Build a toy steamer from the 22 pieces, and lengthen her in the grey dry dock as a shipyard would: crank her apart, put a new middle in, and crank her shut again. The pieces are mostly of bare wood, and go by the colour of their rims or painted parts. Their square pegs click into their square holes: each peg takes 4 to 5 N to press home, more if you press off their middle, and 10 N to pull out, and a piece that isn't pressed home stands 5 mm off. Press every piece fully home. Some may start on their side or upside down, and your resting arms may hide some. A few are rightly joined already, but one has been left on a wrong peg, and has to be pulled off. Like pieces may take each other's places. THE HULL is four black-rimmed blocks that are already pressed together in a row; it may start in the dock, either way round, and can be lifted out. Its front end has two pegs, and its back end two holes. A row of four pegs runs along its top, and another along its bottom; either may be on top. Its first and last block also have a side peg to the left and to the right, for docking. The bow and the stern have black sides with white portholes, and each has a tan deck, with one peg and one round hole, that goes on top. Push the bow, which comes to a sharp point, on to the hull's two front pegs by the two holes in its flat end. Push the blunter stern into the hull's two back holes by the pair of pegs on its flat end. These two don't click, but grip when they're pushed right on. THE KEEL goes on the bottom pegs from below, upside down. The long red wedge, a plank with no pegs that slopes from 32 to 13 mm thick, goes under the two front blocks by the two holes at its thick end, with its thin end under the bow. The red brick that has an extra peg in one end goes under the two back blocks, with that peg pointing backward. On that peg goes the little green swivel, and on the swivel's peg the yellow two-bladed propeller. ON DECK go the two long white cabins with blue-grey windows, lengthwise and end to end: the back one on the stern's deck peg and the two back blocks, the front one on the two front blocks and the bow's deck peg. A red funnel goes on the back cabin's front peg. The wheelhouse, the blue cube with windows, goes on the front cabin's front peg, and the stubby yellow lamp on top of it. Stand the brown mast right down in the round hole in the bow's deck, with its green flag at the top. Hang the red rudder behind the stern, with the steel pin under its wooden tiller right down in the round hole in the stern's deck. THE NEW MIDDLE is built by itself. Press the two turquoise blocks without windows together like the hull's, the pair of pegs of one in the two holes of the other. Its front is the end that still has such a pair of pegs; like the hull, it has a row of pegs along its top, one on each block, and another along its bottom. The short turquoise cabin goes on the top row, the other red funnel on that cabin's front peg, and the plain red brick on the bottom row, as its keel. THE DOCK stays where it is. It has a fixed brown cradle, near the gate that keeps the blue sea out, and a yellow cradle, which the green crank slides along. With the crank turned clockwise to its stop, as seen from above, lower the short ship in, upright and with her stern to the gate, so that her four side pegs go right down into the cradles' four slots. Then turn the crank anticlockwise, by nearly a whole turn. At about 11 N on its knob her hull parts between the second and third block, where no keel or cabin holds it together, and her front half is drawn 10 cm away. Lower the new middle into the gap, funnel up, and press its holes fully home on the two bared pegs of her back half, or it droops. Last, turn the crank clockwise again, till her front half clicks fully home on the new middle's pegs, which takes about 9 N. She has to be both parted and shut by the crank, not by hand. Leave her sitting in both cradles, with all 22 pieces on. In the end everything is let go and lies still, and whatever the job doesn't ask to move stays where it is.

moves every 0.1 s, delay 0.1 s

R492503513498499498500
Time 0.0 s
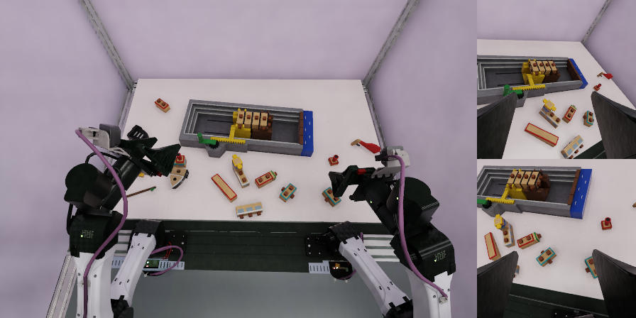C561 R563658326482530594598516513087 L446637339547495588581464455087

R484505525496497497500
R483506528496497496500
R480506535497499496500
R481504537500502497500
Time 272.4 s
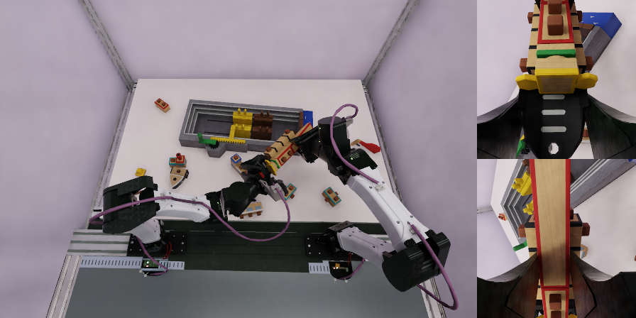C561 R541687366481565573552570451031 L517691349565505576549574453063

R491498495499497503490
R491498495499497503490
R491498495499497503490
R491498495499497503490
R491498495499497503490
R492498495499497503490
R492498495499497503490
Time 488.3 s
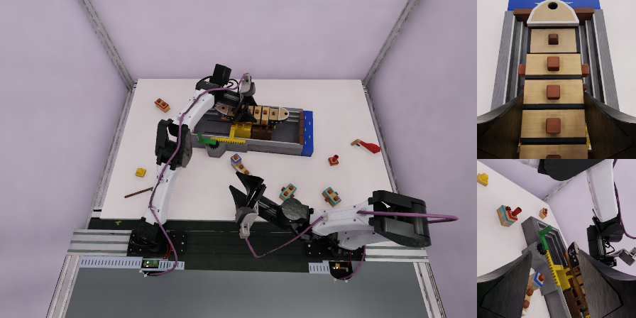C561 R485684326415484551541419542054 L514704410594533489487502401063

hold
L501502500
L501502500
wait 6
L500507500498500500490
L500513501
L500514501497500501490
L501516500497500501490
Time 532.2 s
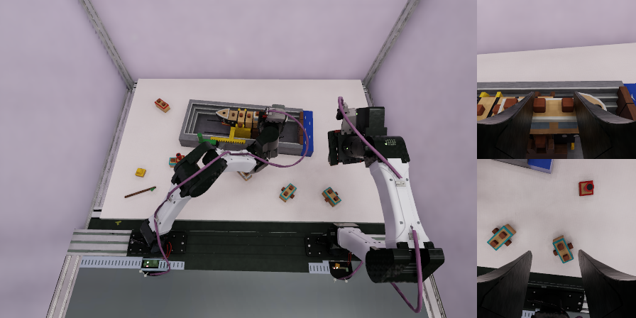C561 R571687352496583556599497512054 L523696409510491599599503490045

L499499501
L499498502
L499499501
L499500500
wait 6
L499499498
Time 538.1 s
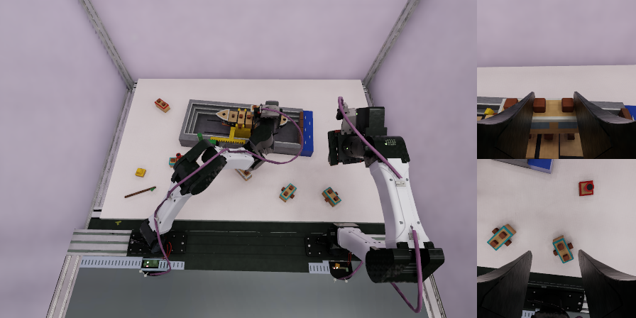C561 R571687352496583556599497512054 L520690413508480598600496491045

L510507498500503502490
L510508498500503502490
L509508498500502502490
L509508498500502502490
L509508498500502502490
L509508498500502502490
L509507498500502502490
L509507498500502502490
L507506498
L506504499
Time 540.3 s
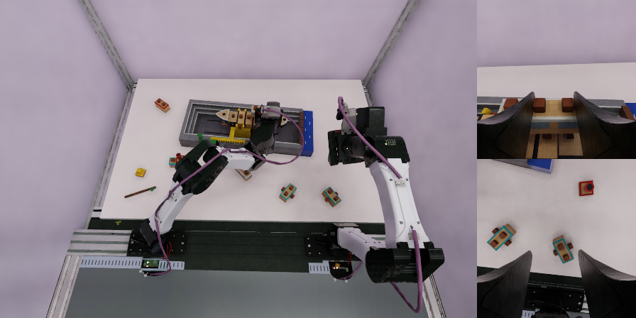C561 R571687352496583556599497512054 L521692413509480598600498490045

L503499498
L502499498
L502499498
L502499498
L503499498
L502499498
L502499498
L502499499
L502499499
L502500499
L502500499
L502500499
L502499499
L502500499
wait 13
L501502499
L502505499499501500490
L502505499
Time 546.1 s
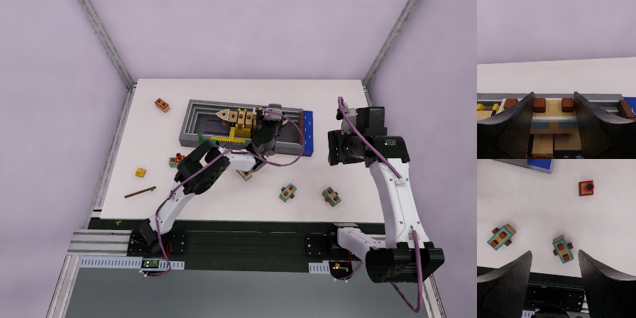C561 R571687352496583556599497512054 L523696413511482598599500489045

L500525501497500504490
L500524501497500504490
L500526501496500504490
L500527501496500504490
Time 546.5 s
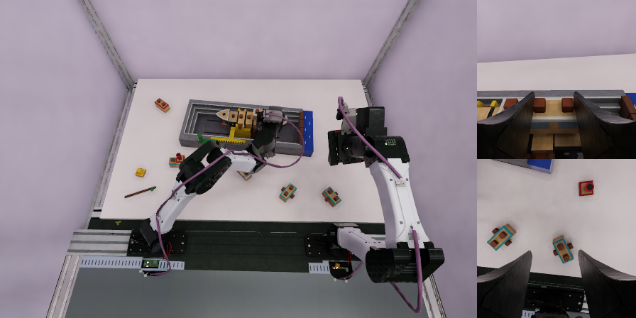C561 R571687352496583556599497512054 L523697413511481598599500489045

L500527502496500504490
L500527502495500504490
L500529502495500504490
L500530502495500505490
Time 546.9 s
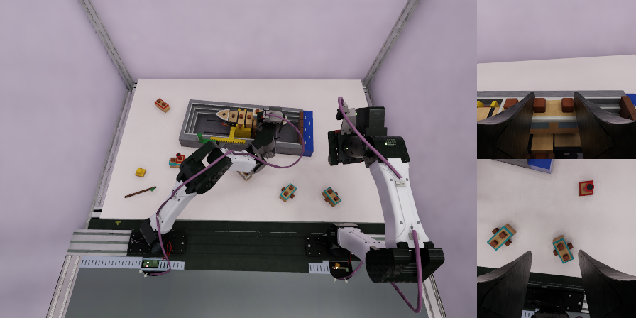C561 R571687352496583556599497512054 L523697413511481598599500489045

L500530502495500505490
L500530502494500505490
L500530502494500505490
L500530502494500505490
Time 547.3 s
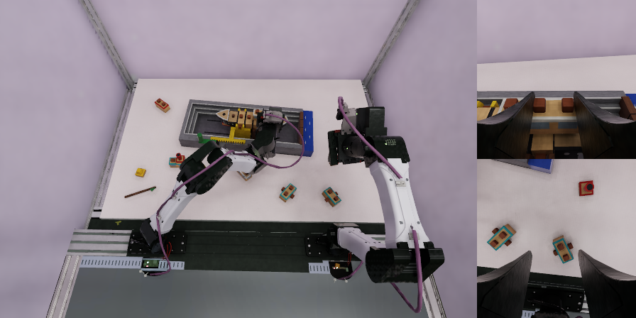C561 R571687352496583556599497512054 L523697413511480597599500489045

L500530502494500505490
L500530502494500505490
L500530502494500505490
L500530502494500505490
L500530502494500505490
L500530502494500505490
L500530502494500505490
L500530502494500505490
L500530502494500505490
L500530502494500505490
L500530502494500505490
L500500500500500500490
hold
hold
hold
hold
L500500500
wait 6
L477560500485493516490
L454620500471485533490
L451626499469485535490
L450627496469484536490
L450622495471485536490
L451622495471485537490
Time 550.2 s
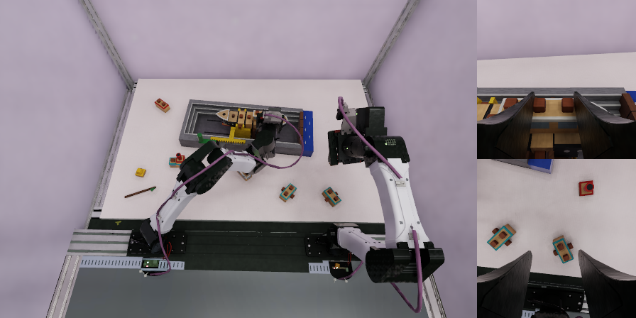C561 R571687352496583556599497512054 L523699413511482598599499489045

L451622495471485537490
L451622495471485537490
L451622495471485537490
L451622495471485537490
L458608497474487533490
L466594498477489528490
L487535496491497511490
L508475495505504493490
L505485496503503496490
L501497498500501499490
L499498500
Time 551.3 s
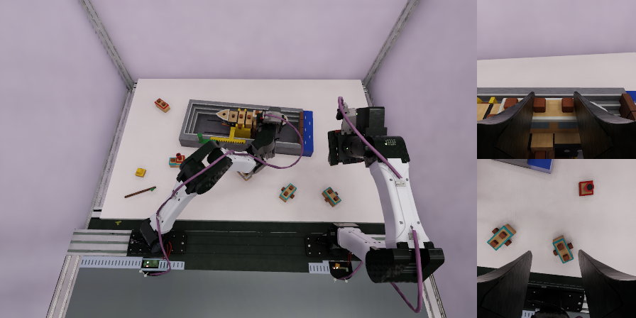C561 R571687352496583556599497512054 L522699413511482598599499489045

L500497500
L500497500
L500497500
L500497500
L500497500
L500497500
L500497500
L500497500
L500498500
L500497500
L500498499
L500497499
L500498500
L500500500500500500490
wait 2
L500499499500500500514
L499498497500500500510
L499495489500500500516
L495492484500499501506
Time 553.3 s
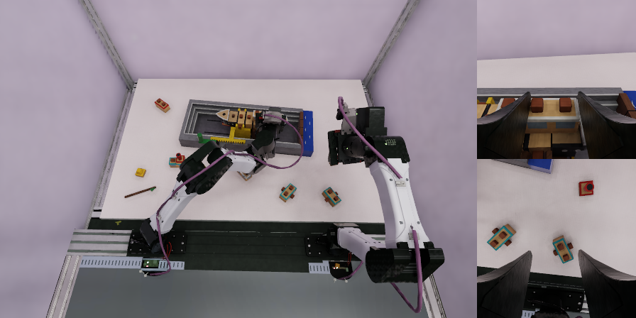C561 R571687352496583556599497512054 L523698412512482598599498487055

L494492483500498501505
L493489482
L492486484501497500500
L490483485501496499500
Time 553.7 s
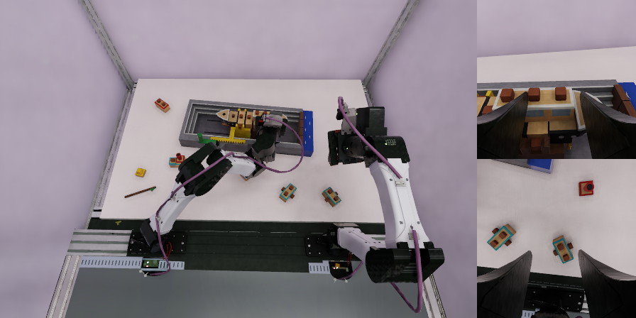C561 R571687352496583556599497512054 L524699408515484598599500485060

L491481486502496499500
L491480487502496499500
L490483490502495499500
L489485490502495499500
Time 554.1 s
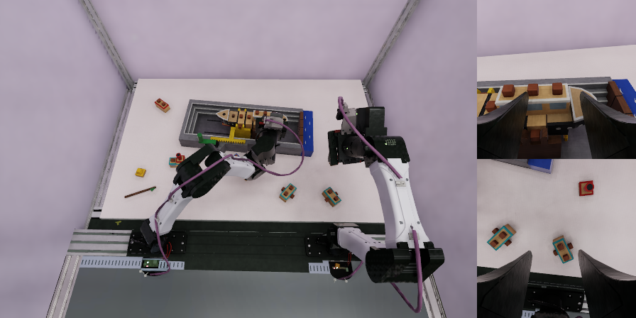C561 R571687352496583556599497512054 L524697404516484597599500484060

L489485490502495499500
L488485490502495499500
L489484492502495499500
L489483495503495498500
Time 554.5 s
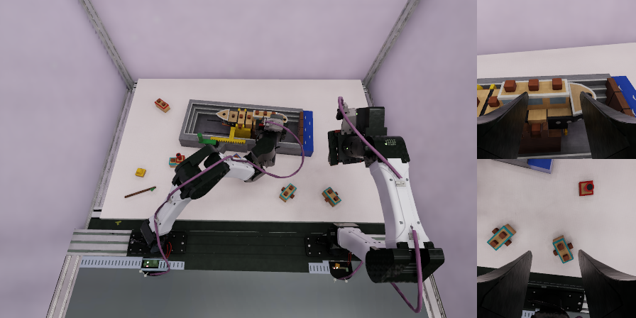C561 R571687352496583556599497512054 L524697402516485597599500484060

L489484497503495499500
L489487497502495499500
L489487497502495499500
L489487497502495499500
L489486497502495499500
L490486497502495499500
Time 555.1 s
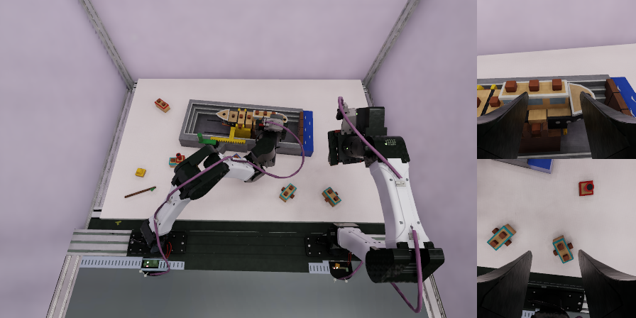C561 R571687352496583556599497512054 L523697402515485598599500484060

L492487497503496499500
L493490498502497500500
L494492498502497500500
L494492498502497500500
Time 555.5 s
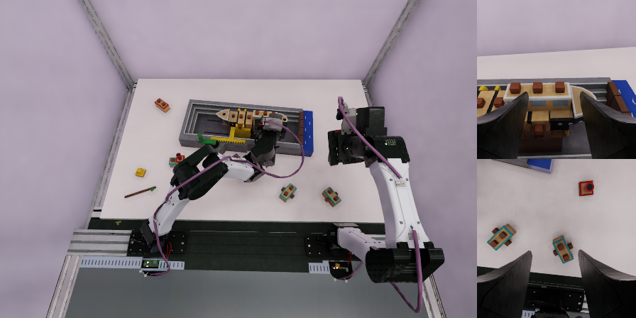C561 R571687352496583556599497512054 L523695402514484598599499486060

L494492498502497500500
L494492498502497500500
L494492498502497500500
L494492498502497500500
L495493498
L496494498
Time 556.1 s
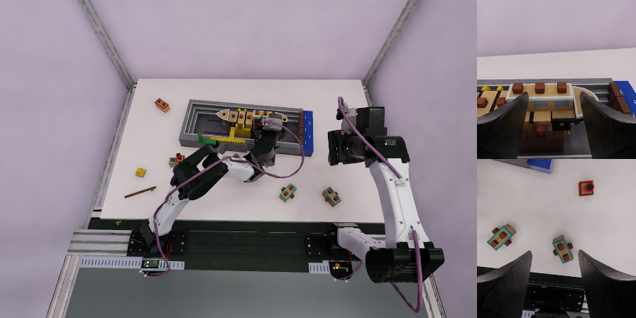C561 R571687352496583556599497512054 L522694402512483598599499487060

L498496499
L499498499
hold
hold
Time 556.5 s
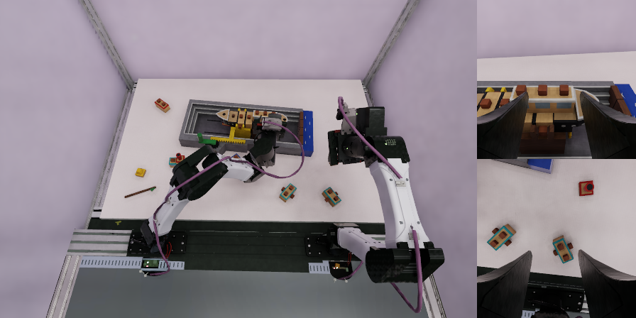C561 R571687352496583556599497512054 L521693402511482598599499488060

hold
R508505505497496497485
R515510511494492495485
R524517518490487492489
R529518522488483491500
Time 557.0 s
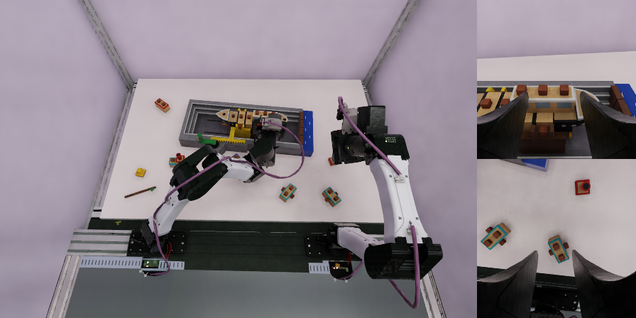C561 R575691354498587550599494515039 L521693402511482598599499488060

R530516524488479490500
R531514524488477489500
R520508515491481492500
R520510514490481492500
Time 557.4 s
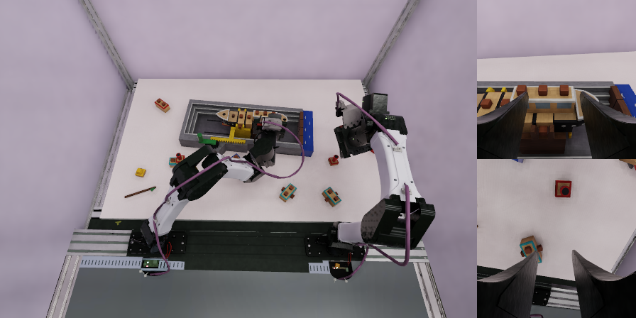C561 R584698362499593538594488532039 L521693401511482598599499488060

R524511513489481492500
R520507511491486493500
R525512513489485492500
R527513512487483490500
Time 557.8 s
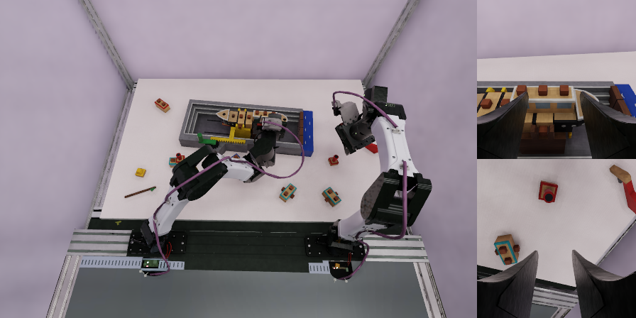C561 R589703367499596529587487547039 L521693401511482598599499488060

R523507510490486492500
R527512511488486491500
R528514509486484490500
R534514516484482488500
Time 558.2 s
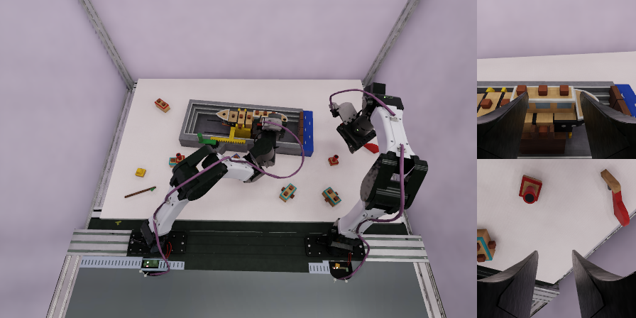C561 R597707372503598520579485560039 L521693401511482598599499488060

R537518518482480488500
R527513508485485491500
R528511506485485491500
R529509506485484490500
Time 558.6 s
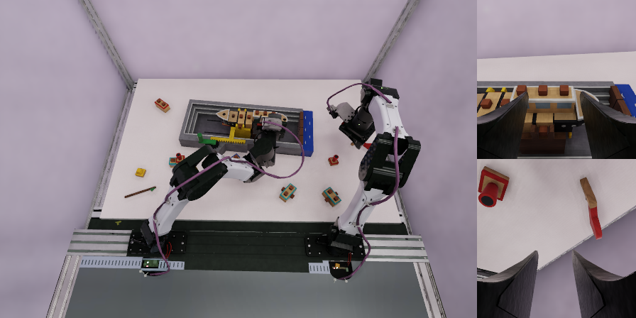C561 R605714379510599509567487573039 L521693401511482598599499488060

R524505506488487492500
R525510505487487492500
R523509502486488492500
R523506505487488492500
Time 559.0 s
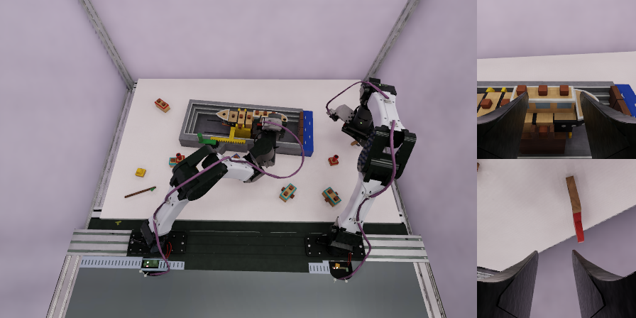C561 R612718383516599502556489582039 L521693401511482598599499488060

R518505502489491494500
R515504497489492495500
R514502495489494495500
R513501497490494495500
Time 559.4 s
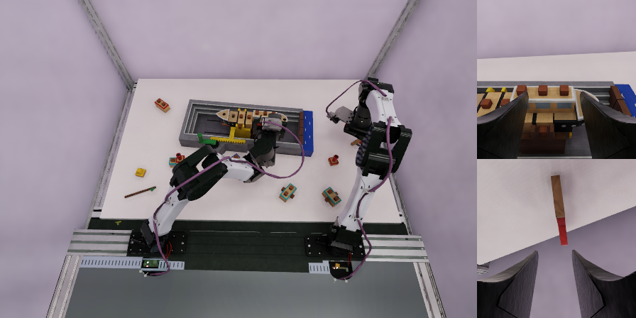C561 R616721386522598498549491587039 L521693401511482598599499488060

R512502497491495496500
R511503494491495497500
R509501493491496497500
R510500494492496497500
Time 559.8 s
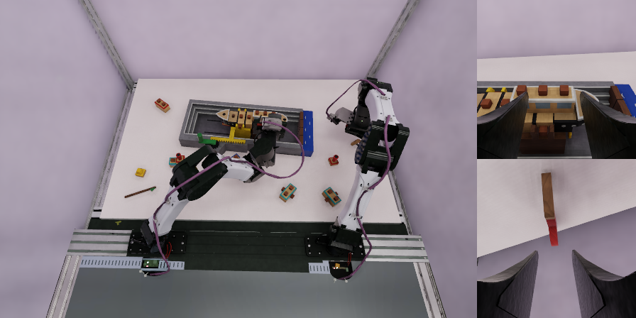C561 R619722388525597496544493589039 L521693401511482598599499488060

R509501495492496497500
R507501494492497498500
R506500492493498498500
R504499491493499499500
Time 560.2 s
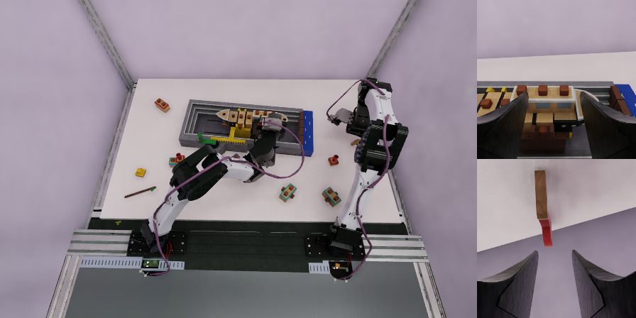C561 R621723389527596495541494591039 L521693401511482598599499488060

R503497490494500499500
R503497490494500499500
R503498490494500499500
R503498491494500499500
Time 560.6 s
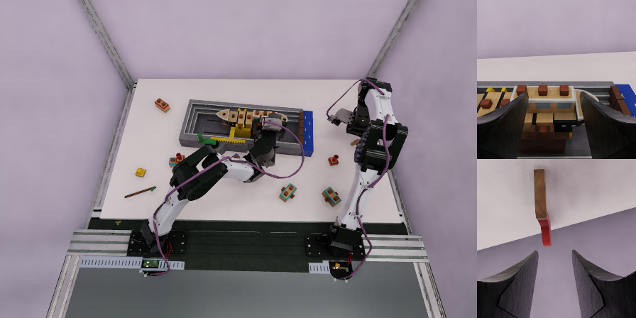C561 R621723389527596494541494591039 L521693401511482598599499488060

R502498491495500499500
R502498491495500499500
R502499490495500500500
R502499490495500500500
R502499490494500500500
R502499491495500500500
R502499491495500500500
R502499491495500500500
R503502489495501500500
R504505488495501500500
R505508488495501499500
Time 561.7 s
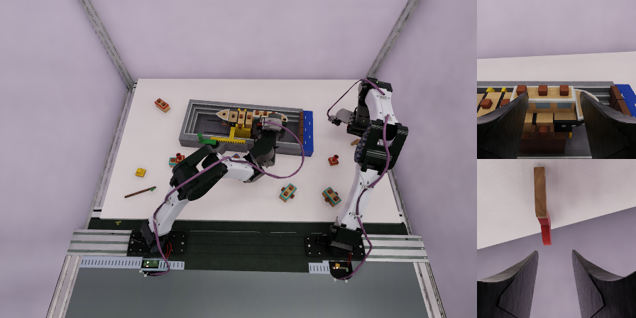C561 R622723389527596494541494591039 L521693401511482598599499488060

R504509488495501500500
R503511488495501500500
R503511489496501500500
R503512489496501499500
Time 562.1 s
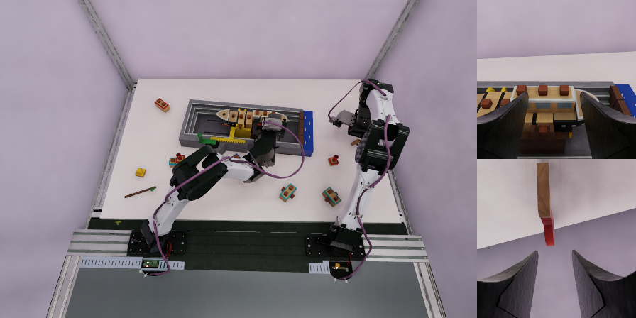C561 R623725387527596492542496591039 L521693401511482598599499488060

R502510490497501499500
R502506493
R502503494
R502500494
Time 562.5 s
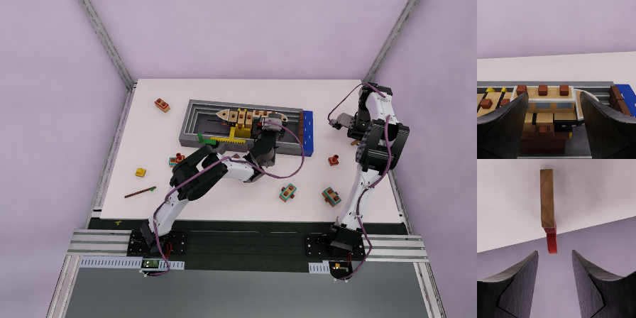C561 R623727386527596491543496590039 L521693401511482598599499488060

R502500494
R501500493497500499500
R501500493497500500500
R501500493497500500500
R501500493497501500500
R501500493497501500500
R501500493497501499500
R500500493
R500500493497500500500
R500500493497500500500
R500500493
R500500493
R500500493
R500500493
R500500493
R501505493
R503509492
R504514492
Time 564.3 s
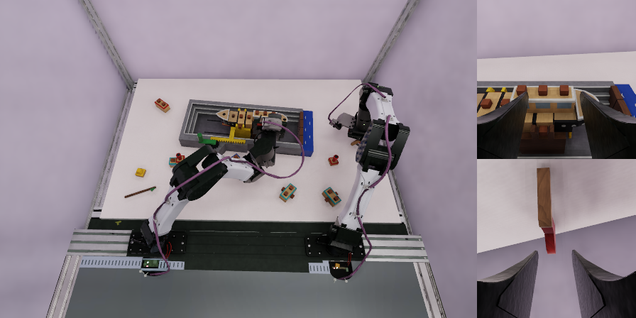C561 R623728386527596490543497590039 L521693401511482598599499488060

R505515495
R505513499
R504512501
R503512502
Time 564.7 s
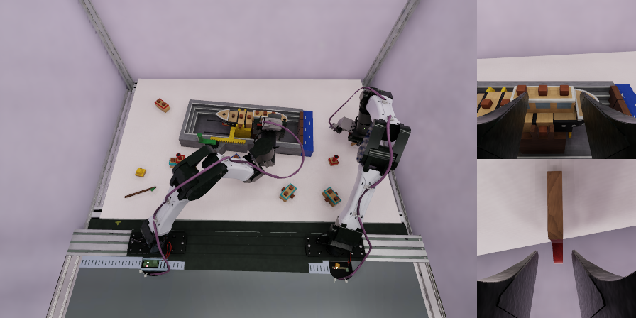C561 R624731384526596488544499590039 L521693401511482598599499488060

R503512501
R503510501
R503510501
R503511500
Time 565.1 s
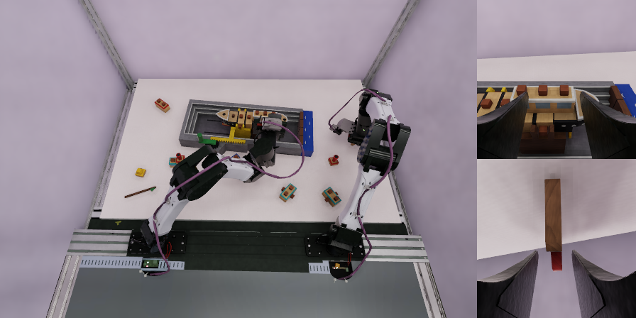C561 R625733384526596489543498590039 L521693401511482598599499488060

R503510500
R502509500
R502507500
R501506500
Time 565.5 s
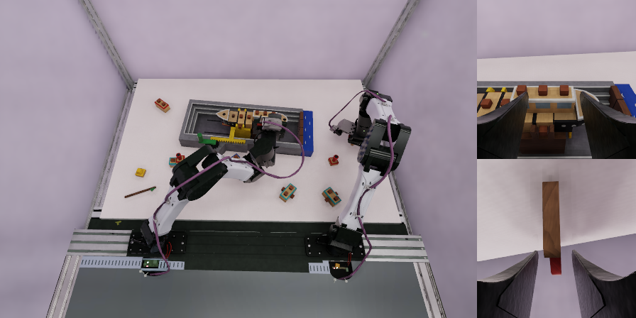C561 R625734384527596490543498590039 L521693401511482598599499488060

R501506500
R501506500
R500506500
R500506500
R501506500
R500506500
R500506500
R500506499
R501506500
R500506500
R500506500
R500506500
R501506500
R501506500
R500506499
R500505499
R500505499
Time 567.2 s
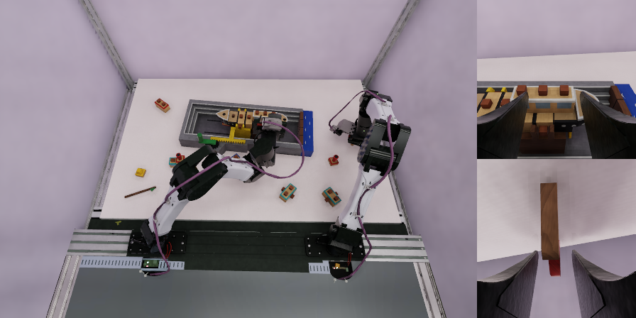C561 R625735384527596490543498590039 L521693401511482598599499488060

R500504500
R500504500
R500504500
R500504500
R500504500
R500504500
R500503500
hold
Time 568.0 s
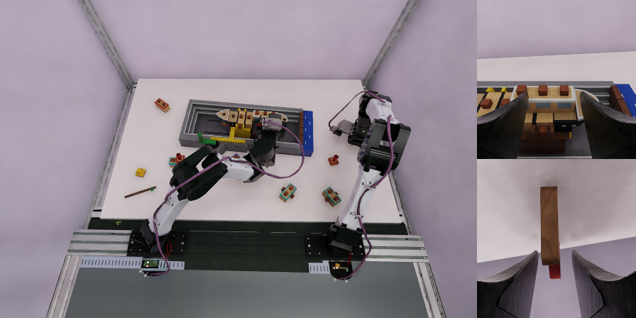C561 R626736384527596489543498590039 L521693401511482598599499488060

hold
hold
hold
R500500499500500500461
R500500499500500500461
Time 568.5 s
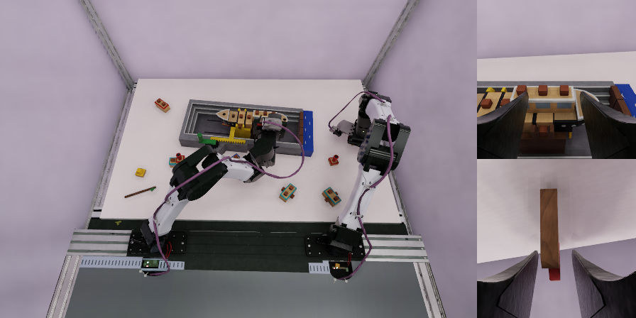C561 R626736384527596489543498590025 L521693401511482598599499488060

R500500500500500500476
R500499500500500500491
R500499500500500500491
R499499500500500500491
R499499500
R500499500
R500499499
R499499500
R500493499 L488496508500497500500
R500486499 L475492515500494500500
R498477500 L463489521500492500500
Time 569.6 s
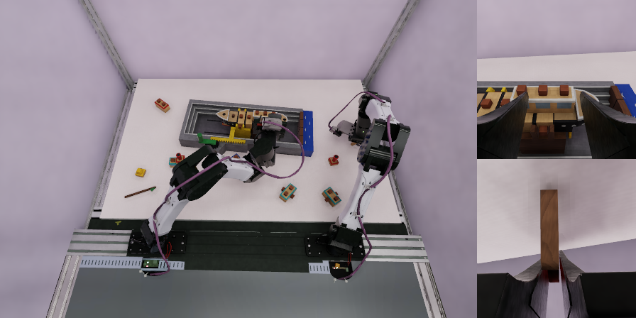C561 R626736384527596489543498590010 L521693402511482598599499488060

R497469500501500501491 L454485526500490500500
R496462502 L453482527500489499500
R488459505504499504491 L455484526501490499500
R479456507505498508491 L457489524500490500500
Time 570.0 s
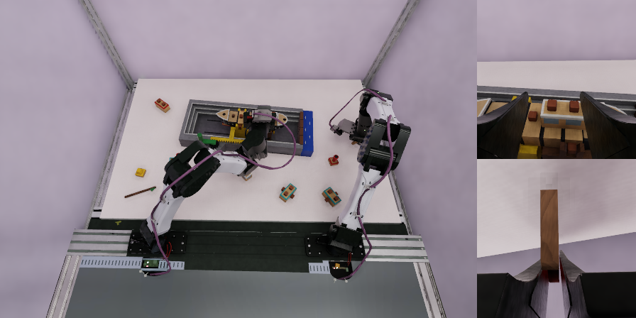C561 R626732383527596488543500590010 L508689410501482598600498499060

R474456507506497511491 L458494523499491501500
R463456511509496514491 L456496524499490501500
R454458513510495517491 L455496524500490500500
R452460512511495518491 L459496522500491500500
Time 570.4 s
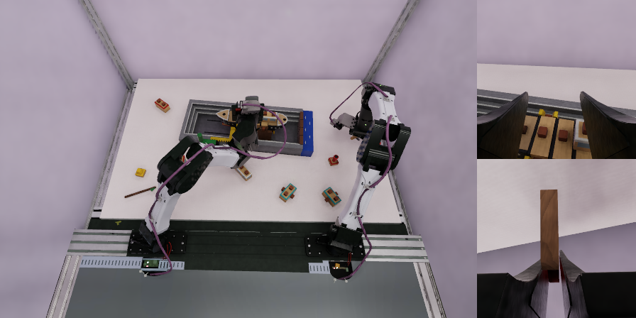C561 R619726385518598490541502591010 L495688417492482598600499508060

R450461514512495519491 L459499522500491500500
R449464513512496520491 L458501522500491500500
R452466513512496519491 L462502520500492500500
R449467514512495521491 L460505522500491500500
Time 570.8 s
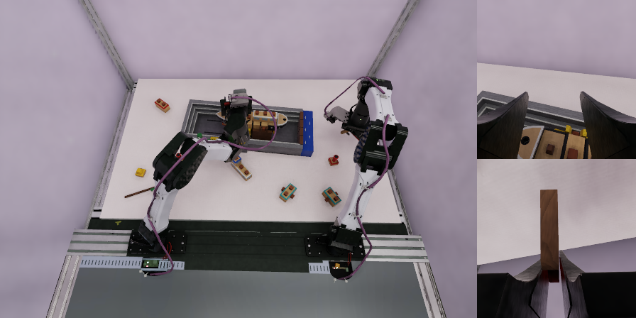C561 R607722389502600496537503593010 L483688424482482597598499518060

R446467515512495522491 L460509523500491499500
R450467515512495521491 L464510522500492499500
R447467516513495522491 L466513522500492499500
R444468515513494523491 L470516522500493500500
